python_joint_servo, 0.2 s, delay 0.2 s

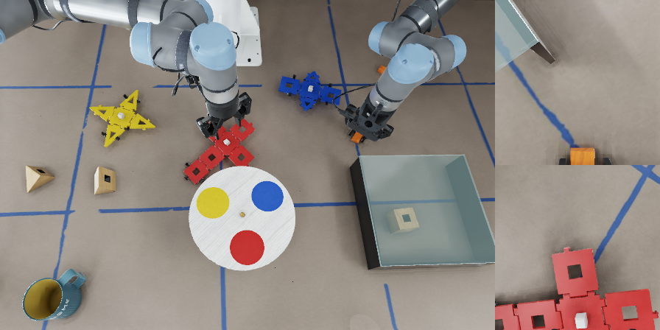R joints 28 -40 85 -91 113 -140, 417 12 98, -3 7 -100, -50 86 8, 65. L joints -37 -96 -100 -115 -115 -25, 397 398 14, 0 0 -100, -61 -79 0, 37. Camera 846 8 819, -41 7 -91, 5 100 5
right.servo_j([0.490, -0.696, 1.475, -1.587, 1.965, -2.441])
right.gripper.move(0.065)
left.servo_j([-0.643, -1.678, -1.742, -2.004, -2.008, -0.445])
left.gripper.move(0.037)

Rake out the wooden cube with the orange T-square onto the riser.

right.servo_j([0.621, -0.872, 1.535, -1.167, 2.321, -1.568])
right.gripper.move(0.072)
left.servo_j([-0.655, -1.668, -1.778, -1.974, -2.015, -0.437])
left.gripper.move(0.000)
